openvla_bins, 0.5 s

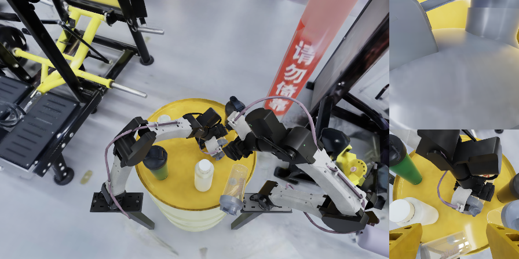R 126 35 756, -50 0 86, 65 -66 38, 66. L 97 46 1050, 48 28 83, -80 53 28, 82. Camera 986, 0 -49 -87

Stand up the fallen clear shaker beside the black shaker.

128 128 128 128 128 128 181 127 120 114 129 128 128 196
